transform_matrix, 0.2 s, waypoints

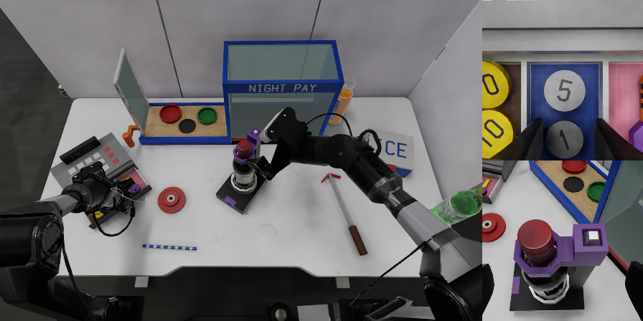R 351 -48 253, 42 63 -65, 83 -56 -1, 99. L 303 374 27, 26 22 -94, 65 -76 0, 37. Camera -4 -9 855, 47 2 -88, 2 -100 -1
right matrix: 0.369 0.828 0.422 0.351 0.535 -0.561 0.632 -0.048 0.760 -0.007 -0.650 0.253; gripper: 0.099
left matrix: 0.712 0.653 0.257 0.303 0.614 -0.757 0.224 0.374 0.341 -0.002 -0.940 0.027; gripper: 0.037

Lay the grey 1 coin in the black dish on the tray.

right matrix: 0.369 0.828 0.422 0.351 0.534 -0.561 0.632 -0.048 0.760 -0.008 -0.649 0.253
left matrix: 0.706 0.659 0.261 0.301 0.622 -0.752 0.216 0.375 0.339 0.010 -0.941 0.024; gripper: 0.036
